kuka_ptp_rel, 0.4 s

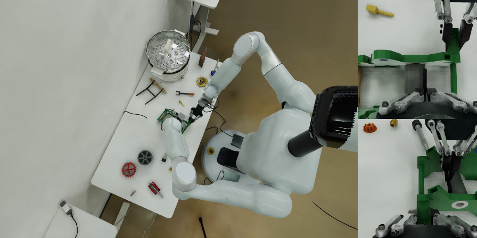R joints 33 53 -123 96 73 15 -5, 425 -74 44, 20 67 -72, 96 -28 2, 20. L joints -30 -78 102 -74 -54 21 37, 489 -19 51, -4 -23 -97, -96 27 -3, 6. Camera 390 213 1336, 9 -21 -97, -93 -37 0

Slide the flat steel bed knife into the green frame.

R: GRIP(0.0)
L: PTP_REL {A1 1.78, A2 -6.66, A3 -0.04, A4 3.31, A5 2.55, A6 10.08, A7 0.72}
L: GRIP(0.0)
